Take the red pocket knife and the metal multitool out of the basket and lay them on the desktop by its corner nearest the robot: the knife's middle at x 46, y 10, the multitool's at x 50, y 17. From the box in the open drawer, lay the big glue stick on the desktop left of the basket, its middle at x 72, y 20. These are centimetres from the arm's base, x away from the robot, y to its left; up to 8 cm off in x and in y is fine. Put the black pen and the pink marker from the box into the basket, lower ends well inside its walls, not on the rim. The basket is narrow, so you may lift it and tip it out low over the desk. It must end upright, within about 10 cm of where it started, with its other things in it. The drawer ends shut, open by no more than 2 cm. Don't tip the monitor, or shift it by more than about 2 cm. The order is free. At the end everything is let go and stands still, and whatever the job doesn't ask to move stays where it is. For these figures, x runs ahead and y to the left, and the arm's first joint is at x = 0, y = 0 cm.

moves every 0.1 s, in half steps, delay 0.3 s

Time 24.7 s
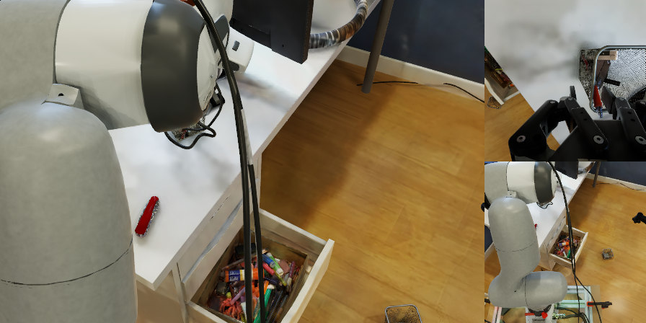C551 R481696445490598517448481583042e470569335

R492526523
R494520523
R496514522
R496510520
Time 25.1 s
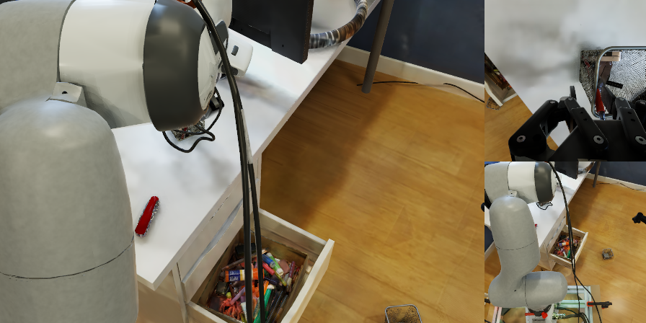C551 R480698445490598517448481583042e470571336

R496508520
R495508518
R497508518
R497508518
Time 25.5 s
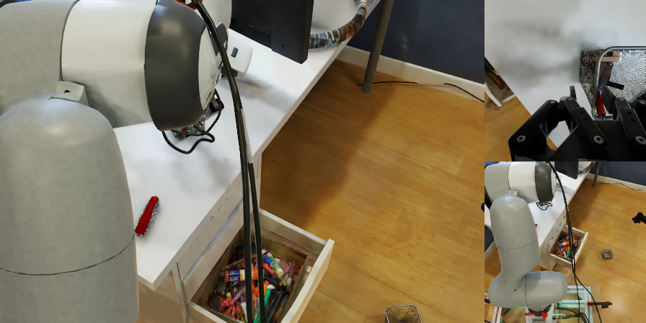C551 R480700446490598517448481583042e470572337

R497508518
R497510518
R496510516
R496510514
R498508513
R497504511
R499504511
R499504511
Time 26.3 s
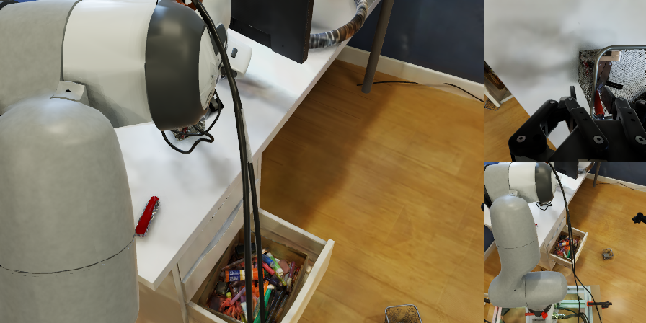C551 R480700446490598517448480583042e470572338

R499504511
R499504511
R499504511
R499506511
R498506509
R500504506
R501502504
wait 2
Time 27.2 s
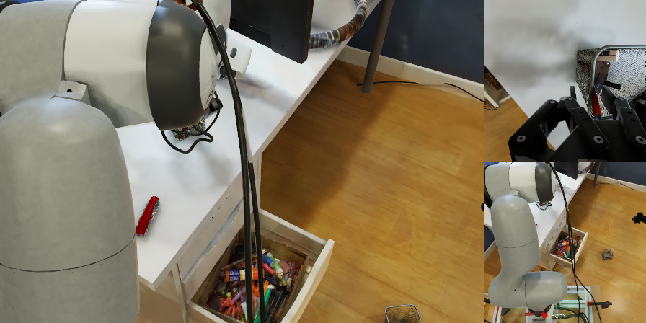C551 R480700447490598518449479583042e470573338

hold
R501502502501500502460
R501502502501500502460
R501502502501500502462
R501502502500498500472
R502502499500498500482
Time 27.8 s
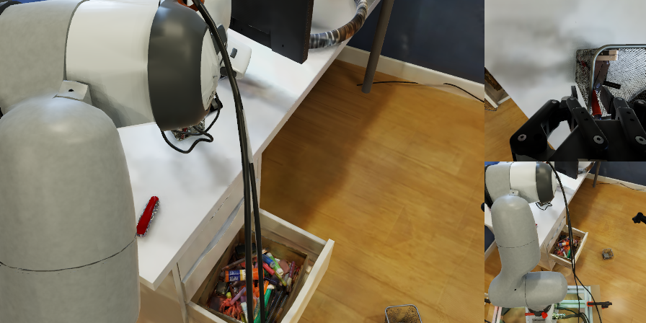C551 R480700448490598518449479583034e470573338

R502502499500498500485
R502502499500498500486
R502502499500498500486
hold
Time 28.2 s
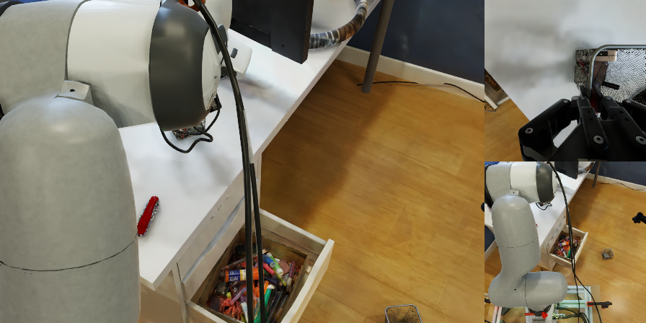C551 R479700448489598519450478584015e471573338

hold
hold
hold
hold
hold
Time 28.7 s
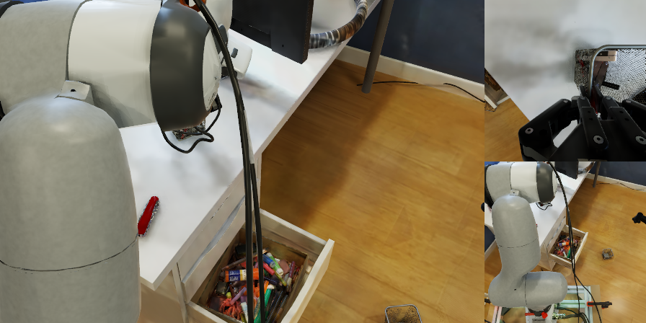C551 R479700448489598519449478583015e471573338

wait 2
R500484500498500499490
R498464501497498497490
R496458501486488489490
R492450502476478482490
R492448507470472476490
R491452511466472470490
R489460514467472466490
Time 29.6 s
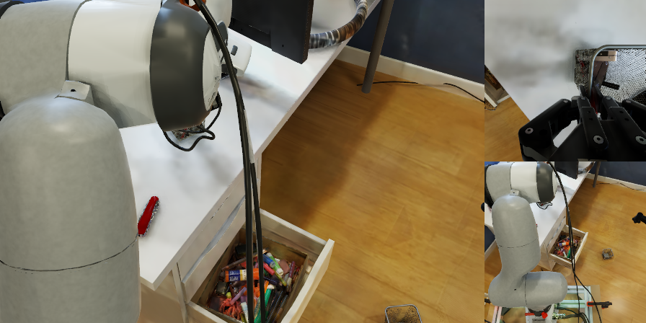C551 R479699448490598516446481582015e470573339

R492466515466472462490
R492470515467472460490
R491470513468472457490
R493470512472472456490
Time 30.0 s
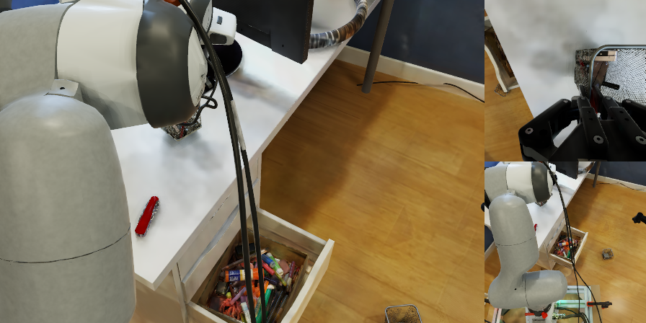C551 R476694448499600499431500572015e467576341

R493468511474472454490
R492468507476472453490
R491468505477470451490
R490468501479468450490
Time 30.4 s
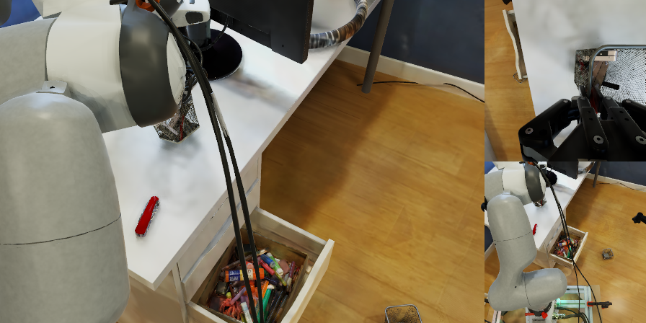C551 R472693448516598485421522558015e461584346

R489468499481468449490
R489470491483468449490
R488472487484468446490
R488476481486468446490
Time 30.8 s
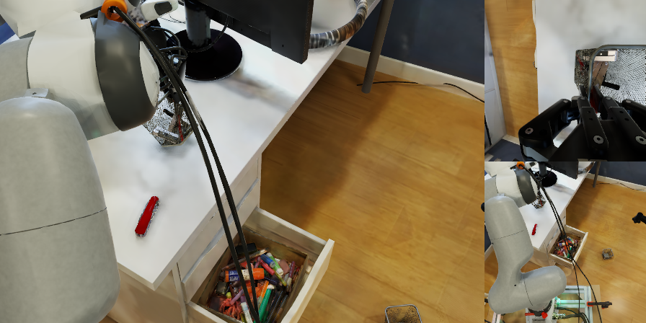C551 R468693448537591479419542541015e453592349

R489480476486468446490
R490482474488468445490
R495484470491472448490
R502484472494478458490
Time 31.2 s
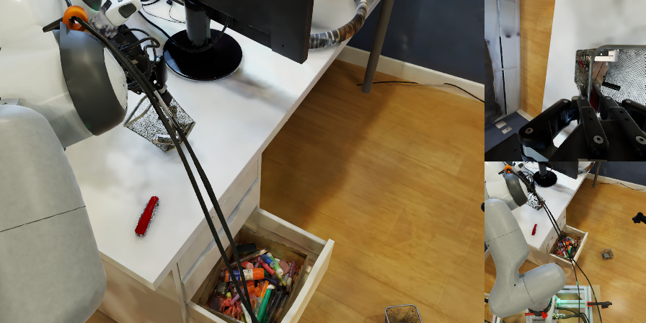C551 R463693446558579481424561524015e444597349

R507482473497484463490
R511482474499488467490
R513482473501490468490
R511482474502490470490
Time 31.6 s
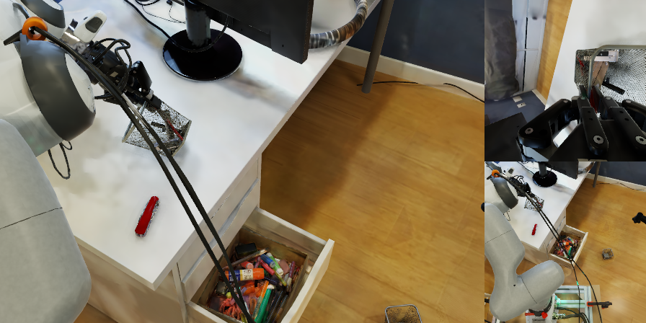C551 R459694443574566487435575509015e436599347

R510480478503492474490
R507480481505492475490
R507480481505490475490
R508480485506494479490
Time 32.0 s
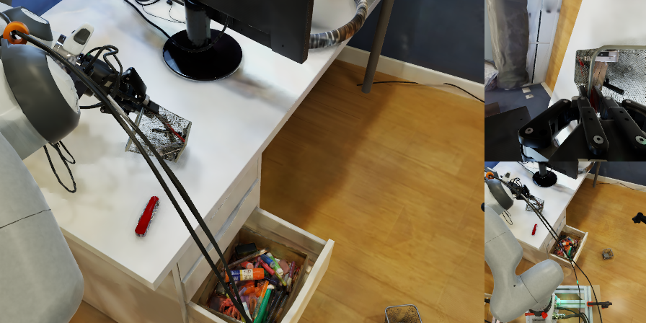C551 R459695441581558491442582503015e432600345

R509478489507496483490
R511476495507498488490
R511474497507500489490
R512474498507500489490
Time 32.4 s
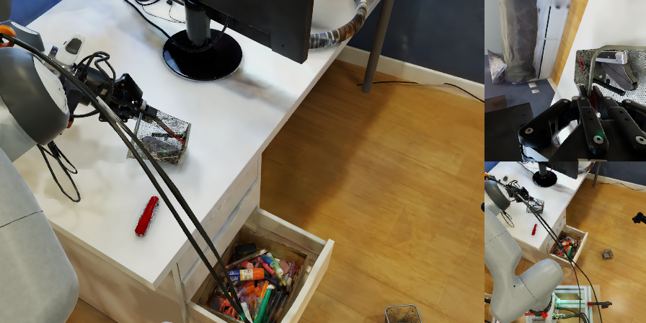C551 R458696439585552494448585499015e430600344

R512474498507500489490
R510474499507500489490
R510474499507500489490
R510474499507500489490
R510474499507500489490
R510474499507500489490
R508474500507500489490
R504474501506498492490
R501476502503498495490
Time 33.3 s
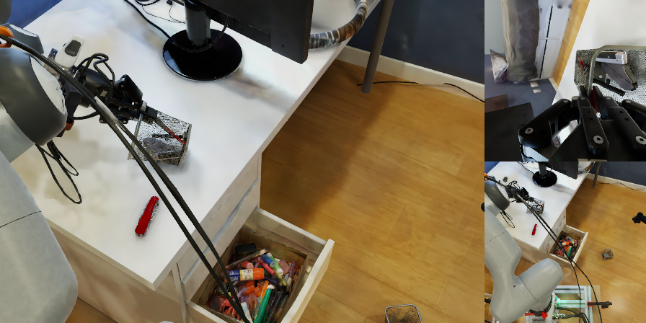C551 R458696438586551494449586500015e429600344

R501478502
R501478502
R501478504
R501478504
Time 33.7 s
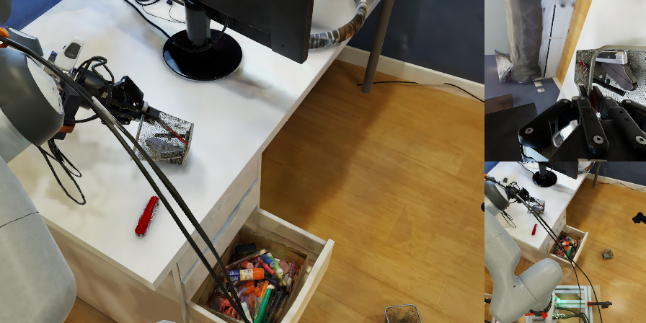C551 R459696438587549495451587501015e429600344

R499478504
R499478502
R499478502
R499478502
R499478502
R499478502
R499480502
R500482500
R499486498
R501490496
R501492496
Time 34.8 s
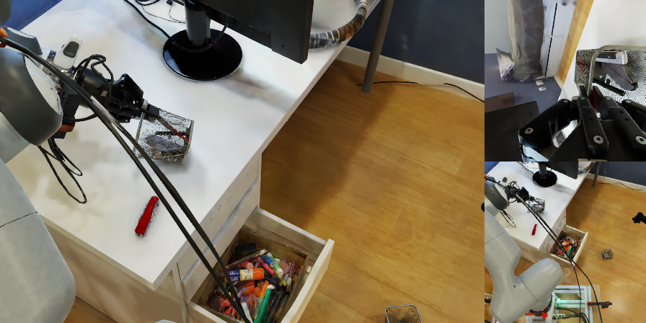C551 R459695438588548496452588501015e428600343

R501492496
R501492496
R506490500502506506490
R512486505502512512490
R519484513503520524490
R524484518503528537490
R526486524505534546490
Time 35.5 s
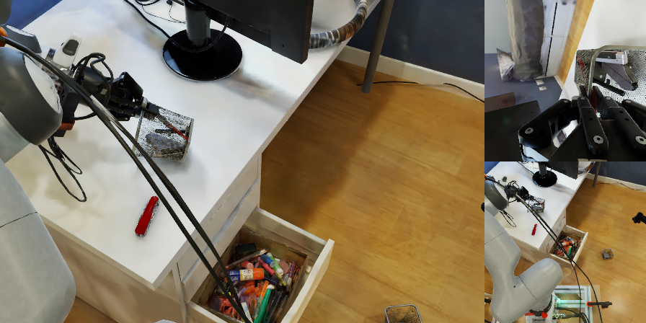C551 R459693439588548496452588502015e429599343

R524488526505534551490
R522492525507534552490
R518498524507532552490
R513502523511530551490
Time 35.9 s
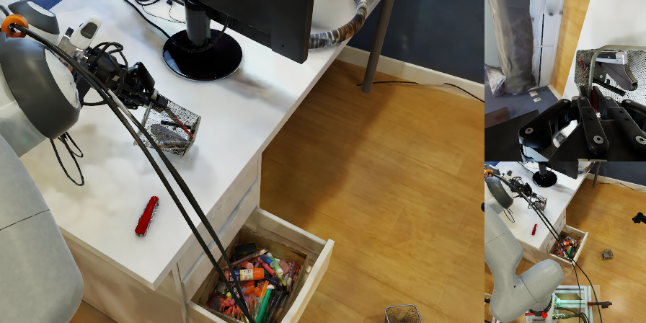C551 R465690441580559488442581512015e434597345

R511506524514530552490
R511508522517530551490
R512506519520530553490
R511506516523530549490
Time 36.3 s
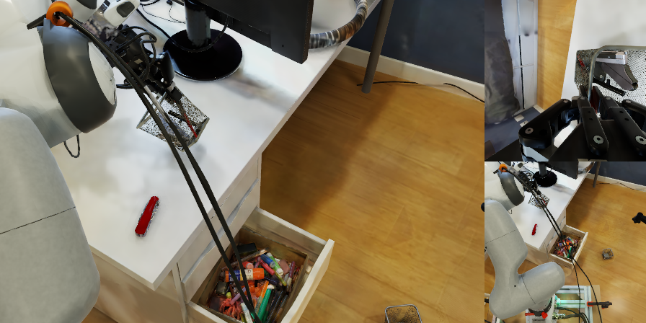C551 R471688443563575479430566527015e444594348

R511508509525530549490
R509508502527532548490
R508508498528534546490
R505508494532536545490
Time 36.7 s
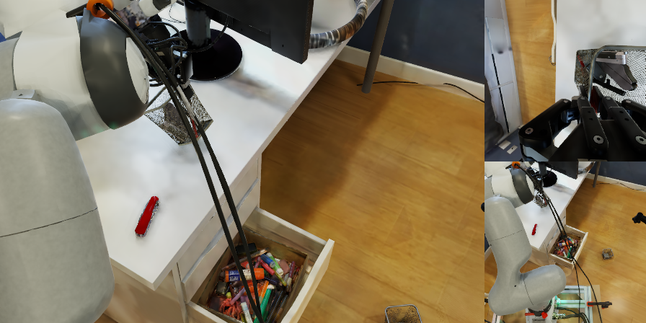C551 R476689446543588478424548543015e453590348

R503508491533536542490
R500508487535536542490
R502508485535536542490
R499506484539536539490
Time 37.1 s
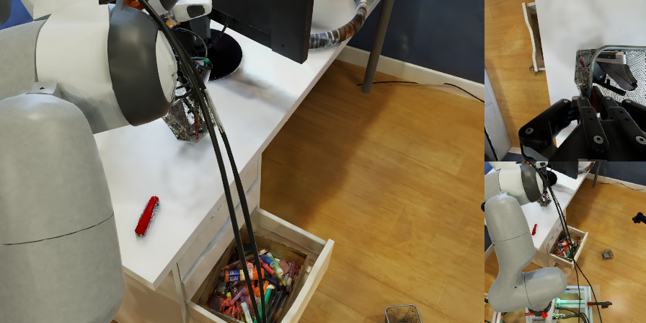C551 R480691446523596484425527560015e461583345

R501506483540538536490
R501502483539536532490
R501500483536534531490
R500496487530526524490
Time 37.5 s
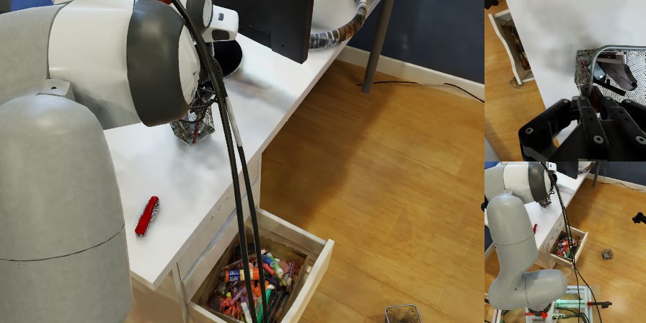C551 R482695445506600496431508572015e466576341

R500494494525518520490
R501494502519512513490
R499494511515508508490
R500494515512506507490
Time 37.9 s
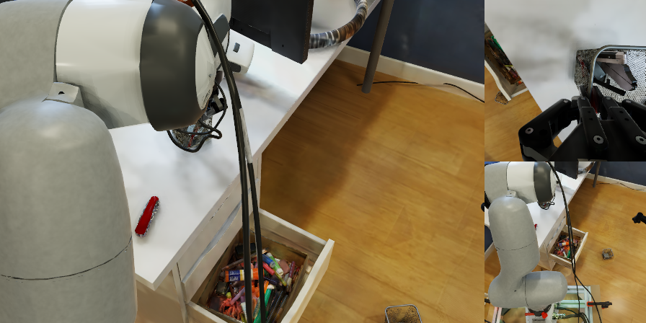C551 R483699441493599511445487582015e470570336

R501500516510506505490
R503506516510504505490
R503508516508504506490
R503508516508504506490
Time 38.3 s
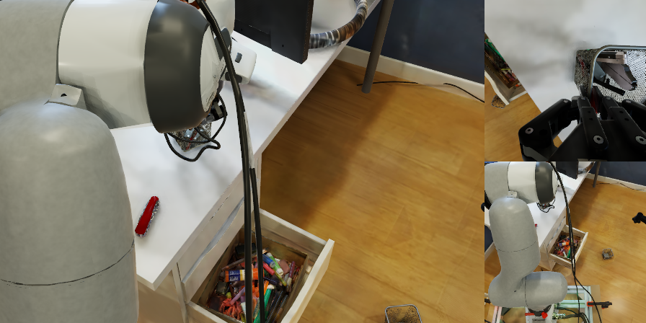C551 R483700440492599515447483583015e471569335

R503506516508504506490
R503506516508504506490
R503506516508504506490
R503506516508506506526
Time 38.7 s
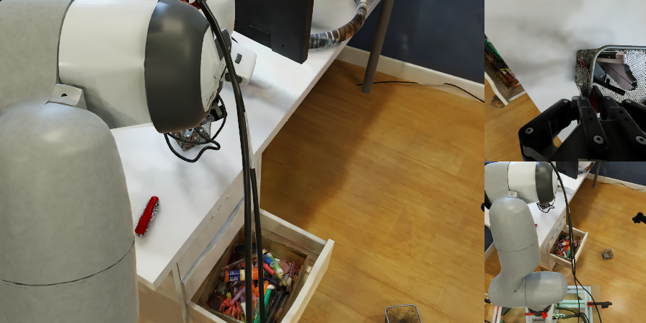C551 R482700440492598515447482583015e471569335

R503506516508506506526
R503506516508504506525
R505504515508504506516
R505504517507504504506
R507504517507506504500
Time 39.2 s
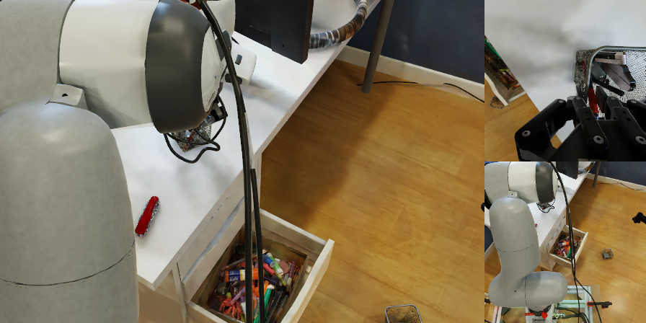C551 R482700440491598516447482583030e471569335

R507504517507506504500
R507504517507506504500
R507504517507506504500
R507504517507506504500
R506504515506504505500
R505504511
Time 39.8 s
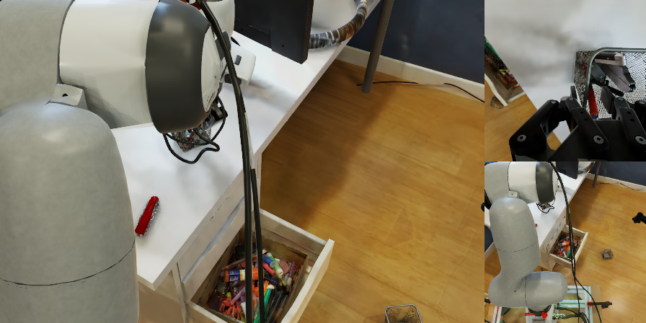C551 R482700440491598516447482583040e471569335

R504506507
R500504506
R498504507
R498504507
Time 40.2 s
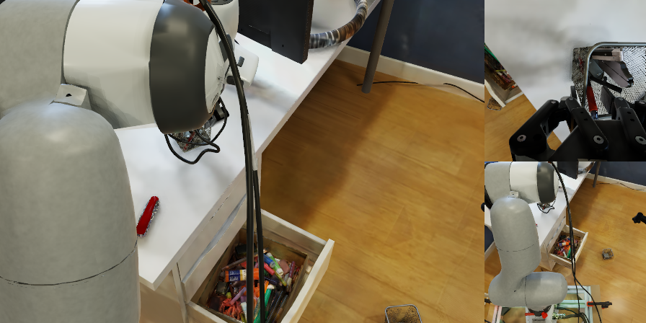C551 R483700441490598518449479583040e472569335

R500504506
R500504506
R502504506
R502504506
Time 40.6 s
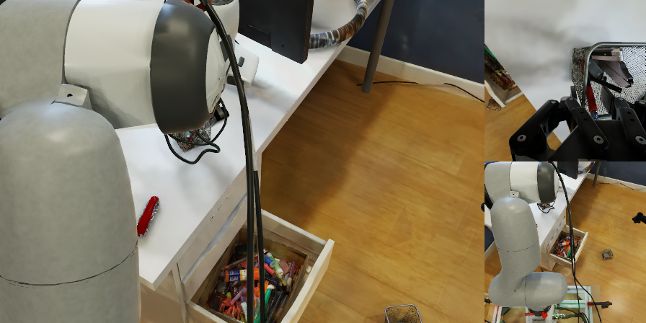C551 R483700441490598519449479583040e472569335

R502502506
R500500506
R500500506
R500500506
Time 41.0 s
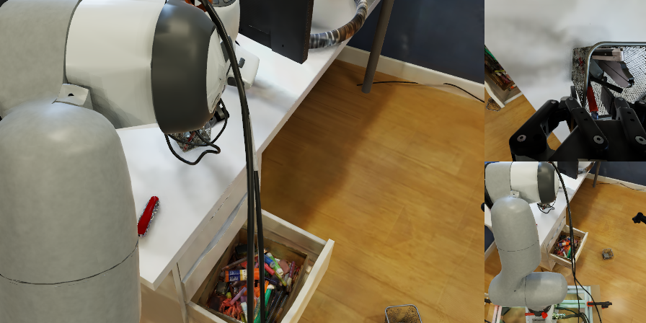C551 R483700441490598519449479583040e472570335

R500500506
R500500506
R500500506
R499500504
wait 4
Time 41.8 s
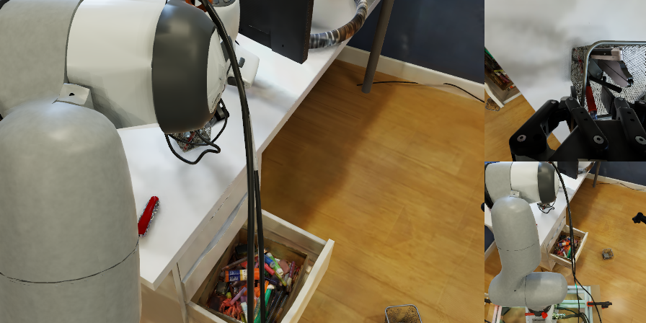C551 R483701442489598519449478583040e472570335

R504476493
R507454483
R510428472
R511406459
R505414455496488499494
R499428456497478497494
R495454464496464493500
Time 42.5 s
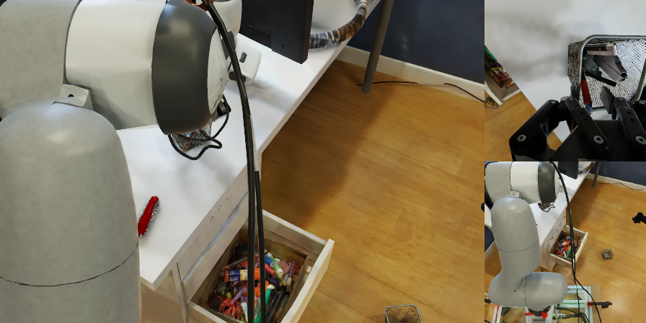C551 R484696443490597521449477583040e472568334

R493474469497456490500
R491488476497450489500
R490494480498446488500
R492494486498444488500
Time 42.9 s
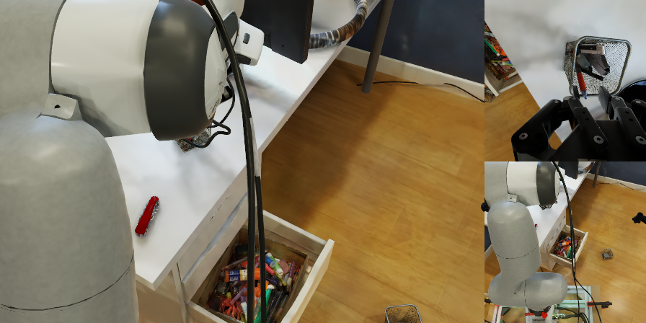C551 R484687443488597522440475576034e473564329

R491494490498444488500
R493494496498444488500
R494496500498444488500
R495498504498444488500
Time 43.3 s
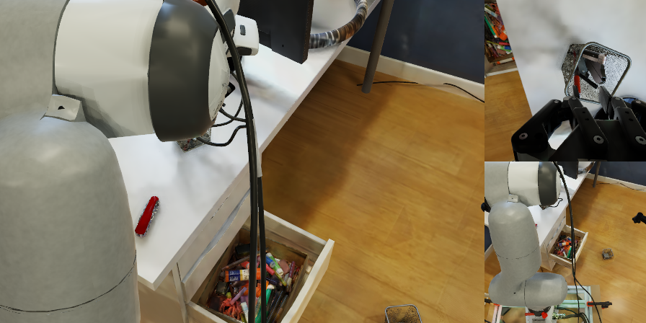C551 R481687442487597521422477558034e473564328

R495502506498444488500
R495504506498446486500
R493504506498446486500
R493504506498444486500
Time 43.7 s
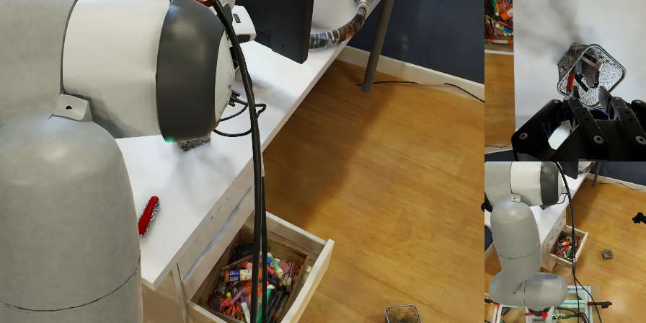C551 R479686444486597520408479533034e474564329

R494502508498444488500
R496502507498444488500
R498502507498444488500
R498504507498446486500
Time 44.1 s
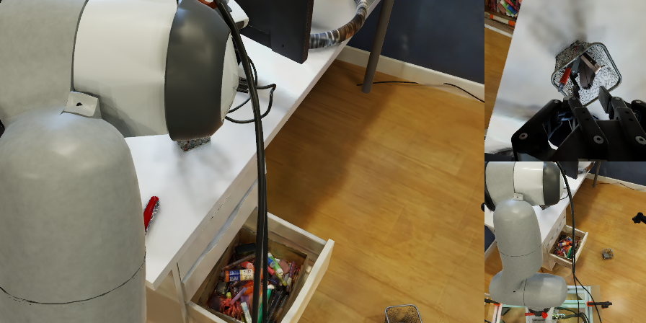C551 R477686446485597519401484506034e475566331

R496504507498446486500
R499504504498460488500
R499502504499460490500
R501502502498458488500
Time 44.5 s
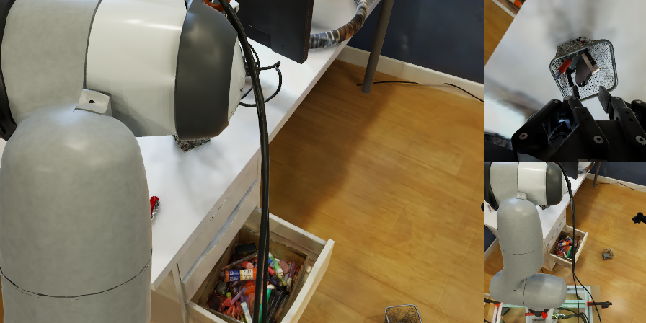C551 R475686449485597517403489479034e476567332

R502502501497462489500
R502502499497468490500
R505502496495480491500
R508502493494488493500
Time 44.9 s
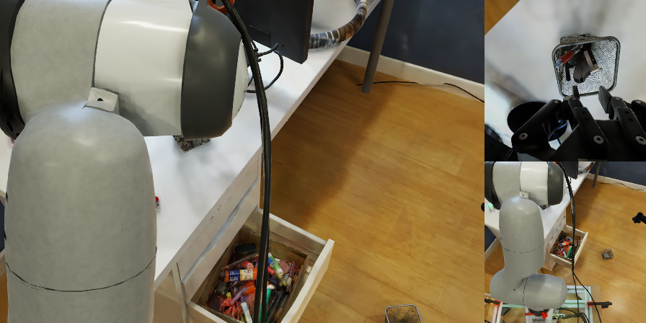C551 R474686450485597517408492461034e477569333

R510502491494494493500
R510502491494496493500
R510502491494496493500
R508500491494496493500
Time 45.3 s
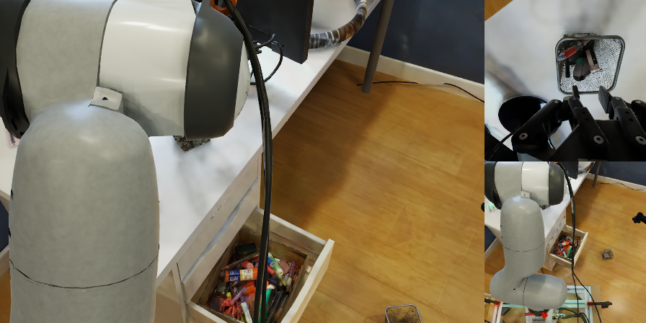C551 R473686452485598516413494451034e477570334

R508500491494496495500
R507500489494496495500
R509502489494498495500
R509502489494498495500
R507502489494498495500
R507502489494498495500
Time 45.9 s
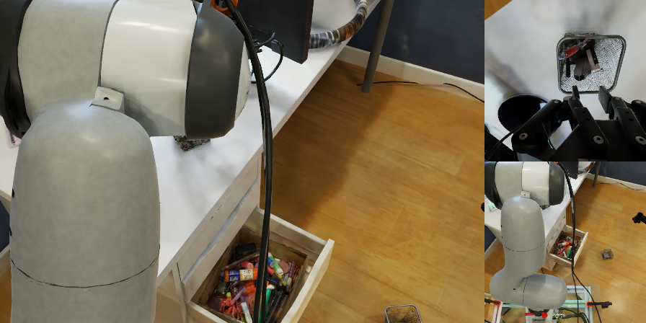C551 R473686452485598516414495450034e477570335

R505500490494498495500
R507500489494498493500
R506500492494498495500
R506500492496498495500
R506500492496500495500
R506500492
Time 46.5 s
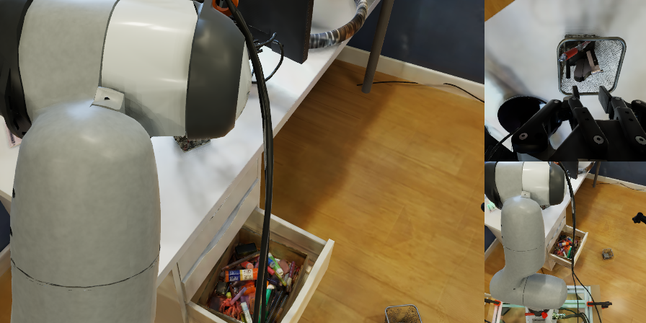C551 R473686451485598515414495450034e477570335

R504500493
R504500493
R504500493
R504500493
R504500493
R505500494
R503498495
hold
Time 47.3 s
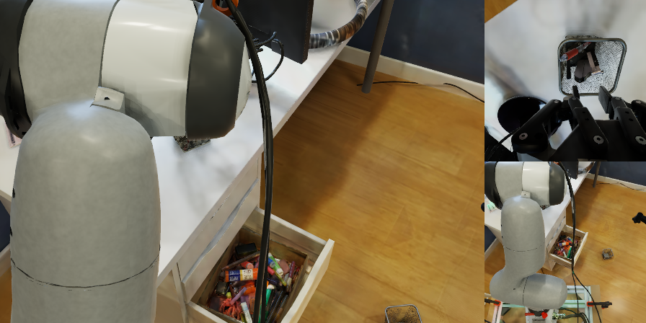C551 R474687451486598515414495449034e477570335

hold
hold
R499516502498500501500
R495536506500498500500
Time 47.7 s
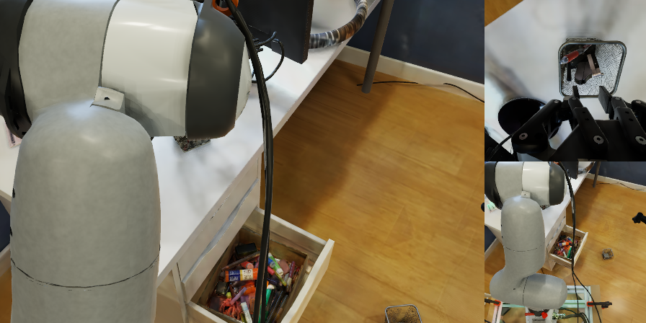C551 R474687451487598514414496449034e477570335

R493554511
R492562515500496500500
R493552519
R494544523
R497538524506498500500
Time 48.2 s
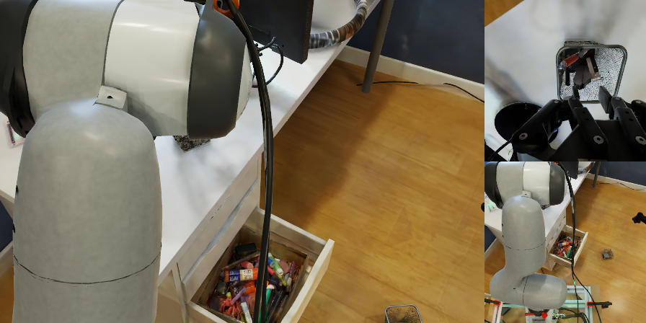C551 R473691450487598512414494449034e478571336

R496532522508498498500
R497526520508498498500
R494524516508498498500
R494522514506500500500
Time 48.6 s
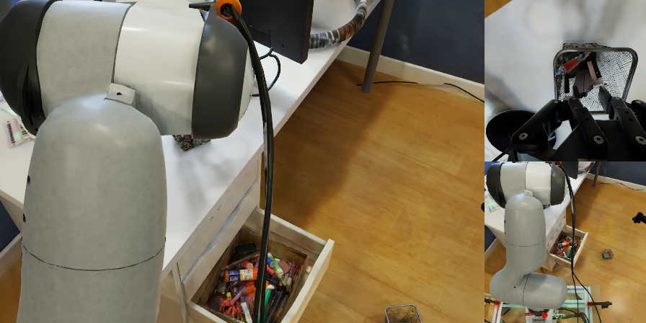C551 R473697450486599510415493448034e478575339

R495518512506500500500
R493518511506500500500
R490518509506500498500
R490516509506500498500
